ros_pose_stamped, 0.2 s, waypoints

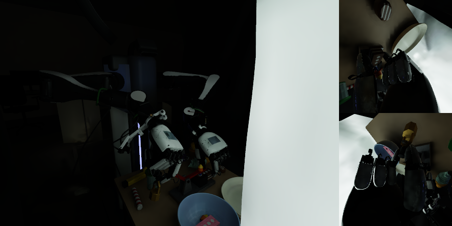R 469 -148 115, -5 36 -93, -100 -8 2, 14, tips 49 88 59, 51 48 64, 27 74 -2, 39 71 -18, 48 69 -36. L 456 76 36, 12 -42 -90, 99 8 9, 28, tips 33 -106 64, 36 -42 72, 25 -74 9, 40 -72 -4, 57 -69 -15. Camera 821 -345 411, -81 53 -25, 55 84 0
right_pose: {position: {x: 0.4690, y: -0.1481, z: 0.1154}, orientation: {x: -0.721, y: 0.668, z: 0.142, w: 0.117}}
right_gripper: {position: 0.0144}
right_thumb: {thumb_x: 0.0485, thumb_y: 0.0880, thumb_z: 0.0589}
right_index: {index_x: 0.0510, index_y: 0.0482, index_z: 0.0645}
right_middle: {middle_x: 0.0272, middle_y: 0.0737, middle_z: -0.0024}
right_ring: {ring_x: 0.0392, ring_y: 0.0713, ring_z: -0.0179}
right_little: {little_x: 0.0479, little_y: 0.0687, little_z: -0.0361}
left_pose: {position: {x: 0.4563, y: 0.0764, z: 0.0364}, orientation: {x: 0.667, y: 0.711, z: -0.115, w: 0.190}}
left_gripper: {position: 0.0284}
left_thumb: {thumb_x: 0.0329, thumb_y: -0.1057, thumb_z: 0.0644}
left_index: {index_x: 0.0361, index_y: -0.0417, index_z: 0.0722}
left_middle: {middle_x: 0.0252, middle_y: -0.0740, middle_z: 0.0087}
left_ring: {ring_x: 0.0405, ring_y: -0.0724, ring_z: -0.0043}
left_little: {little_x: 0.0569, little_y: -0.0692, little_z: -0.0154}

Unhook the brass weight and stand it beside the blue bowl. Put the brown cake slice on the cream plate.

right_pose: {position: {x: 0.4704, y: -0.1641, z: 0.1298}, orientation: {x: -0.723, y: 0.675, z: 0.111, w: 0.095}}
right_gripper: {position: 0.0000}
right_thumb: {thumb_x: 0.0485, thumb_y: 0.0879, thumb_z: 0.0588}
right_index: {index_x: 0.0510, index_y: 0.0483, index_z: 0.0644}
right_little: {little_x: 0.0478, little_y: 0.0687, little_z: -0.0362}
left_pose: {position: {x: 0.4562, y: 0.0766, z: 0.0362}, orientation: {x: 0.667, y: 0.711, z: -0.115, w: 0.190}}
left_gripper: {position: 0.0000}
